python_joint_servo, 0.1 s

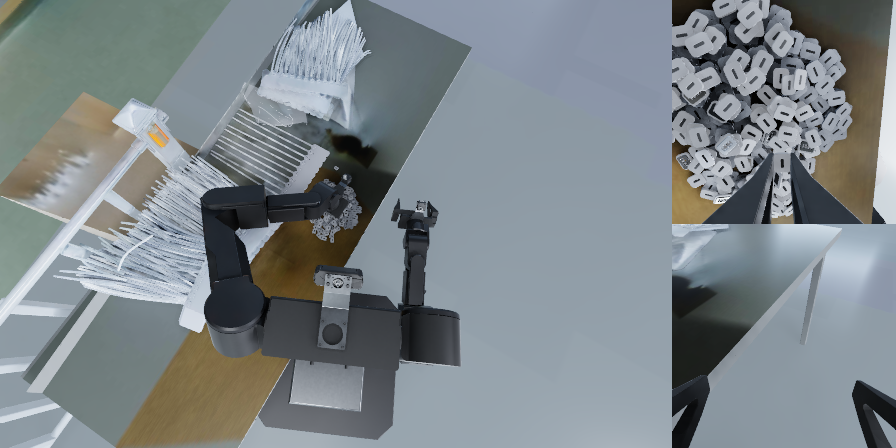R joints 4 6 0 -104 -6 -1 31, 446 -229 73, 93 1 -36, 1 -100 0, 99. L joints 58 -24 -87 100 76 46 -65, 398 32 60, 8 -20 -98, -49 -86 14, 11. Camera -5 4 1212, 29 2 -96, 10 -99 1
right.servo_j([0.068, 0.098, -0.008, -1.816, -0.096, -0.012, 0.543])
right.gripper.move(0.099)
left.servo_j([1.014, -0.418, -1.523, 1.752, 1.329, 0.798, -1.132])
left.gripper.move(0.011)

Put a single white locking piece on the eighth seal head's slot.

left.servo_j([1.051, -0.432, -1.515, 1.647, 1.346, 0.711, -1.152])
left.gripper.move(0.010)
